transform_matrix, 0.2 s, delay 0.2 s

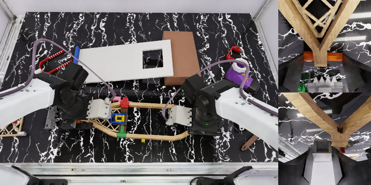R 192 -273 49, -1 -19 -98, 99 -11 1, 32. L 241 193 21, -2 -23 -97, -100 7 0, 71. Camera -10 -11 724, 45 -1 -89, 0 -100 1
right matrix: 0.115 0.993 -0.011 0.192 0.974 -0.115 -0.193 -0.273 -0.193 0.011 -0.981 0.049; gripper: 0.032
left matrix: -0.069 -0.997 -0.016 0.241 -0.970 0.071 -0.231 0.193 0.232 0.000 -0.973 0.021; gripper: 0.071

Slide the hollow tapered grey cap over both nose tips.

right matrix: 0.097 0.995 -0.032 0.197 0.969 -0.102 -0.223 -0.282 -0.226 -0.009 -0.974 0.046; gripper: 0.019
left matrix: -0.072 -0.997 -0.015 0.241 -0.970 0.073 -0.232 0.193 0.232 -0.002 -0.973 0.021; gripper: 0.055
